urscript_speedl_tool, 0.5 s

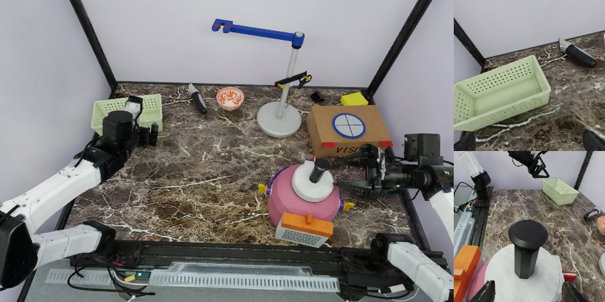R 287 606 347, -93 28 23, 22 -7 97, 59. L -275 661 557, -1 43 90, 97 21 -9, 91. Camera 863, 0 83 56, 100 0 0

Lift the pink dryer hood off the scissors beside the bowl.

speedl(in_tool([0.001, 0.001, 0.007, 0.00, 0.01, 0.00]), a=5) # right
rq_move(88) # right
speedl(in_tool([0.000, 0.000, 0.000, 0.00, 0.00, 0.00]), a=5) # left
rq_move(0) # left
